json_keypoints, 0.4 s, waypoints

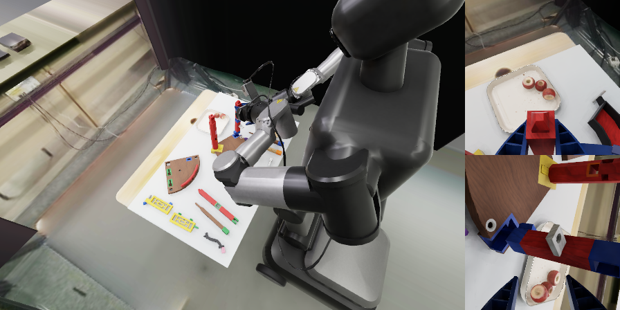R 369 -191 103, 66 49 -56, 49 28 83, 40. L 386 -148 227, 76 -38 -52, -45 -90 0, 20. Camera 104 436 910, 24 -45 -86, -88 -47 0
{"right": {"points": [289.7, -250.4, 170.1, 354.8, -199.4, 78.2, 384.1, -182.6, 127.8]}, "left": {"points": [294.8, -101.9, 290.3, 377.3, -165.5, 227.5, 395.1, -129.7, 227.4]}}

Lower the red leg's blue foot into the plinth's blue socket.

{"right": {"points": [301.9, -258.8, 160.2, 362.5, -212.7, 62.7, 392.0, -190.3, 110.2]}, "left": {"points": [294.5, -101.6, 283.7, 381.6, -155.8, 220.6, 390.4, -137.9, 220.6]}}
